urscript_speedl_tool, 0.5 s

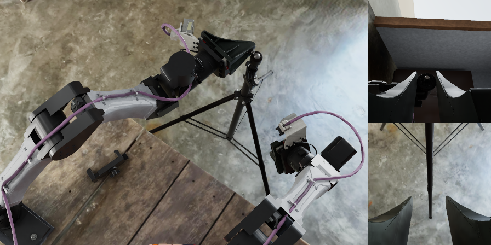R 255 1191 309, -38 64 67, 87 2 48, 45. L 146 957 494, 75 0 66, -4 -100 4, 25. Camera 1143, 0 95 31, 100 0 0

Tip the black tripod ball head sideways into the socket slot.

speedl(in_tool([0.000, 0.000, 0.000, 0.00, 0.00, 0.00]), a=5) # right
rq_move(122) # right
speedl(in_tool([0.000, -0.006, -0.001, 0.00, -0.01, -0.01]), a=5) # left
rq_move(73) # left
